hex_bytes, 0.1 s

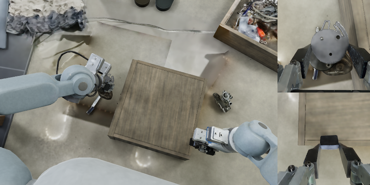R 213 1030 110, -34 94 7, 22 0 98, 30. L -130 1016 341, 15 94 30, 89 0 -46, 54. Camera 1182, 0 96 28, 100 0 0

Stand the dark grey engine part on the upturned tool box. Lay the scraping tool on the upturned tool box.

84B86881481F8067DAFFF81E89B7F57F57FD84DDF6
